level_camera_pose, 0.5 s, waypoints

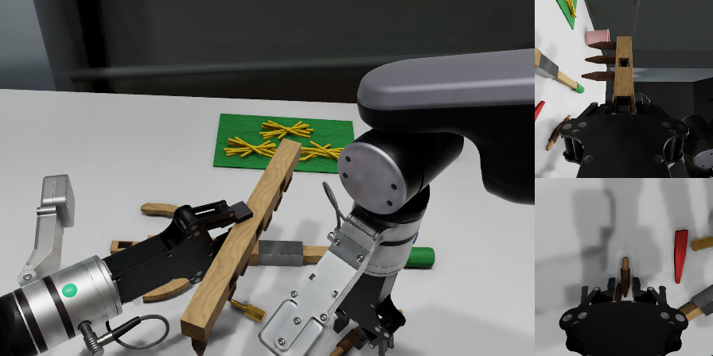R 117 539 317, 0 100 0, -71 0 70, 20. L -8 434 370, 83 0 56, 0 -100 1, 24. Camera 577, 3 71 71, 100 -5 0
R529635329500600500429500570020 L498608342583500556500400501024

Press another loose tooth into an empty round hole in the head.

R529641330500600500429500570025 L498608343583500556500400501000
